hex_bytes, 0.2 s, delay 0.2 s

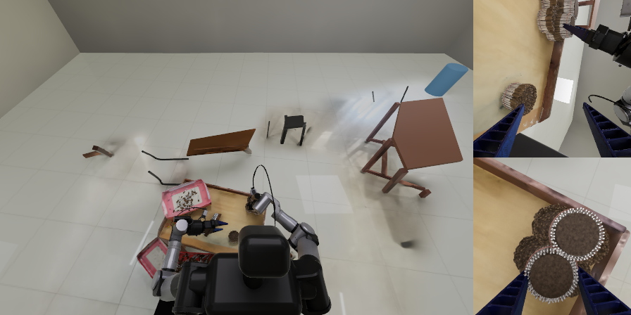R 139 1252 542, -11 91 40, 96 0 27, 61. L -71 1192 377, 88 43 22, 41 -90 11, 83. Camera 1333, 1 79 62, 100 -1 0

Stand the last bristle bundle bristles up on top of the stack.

83F80E6977F87F47FD4547C77E58508D780E9412F6
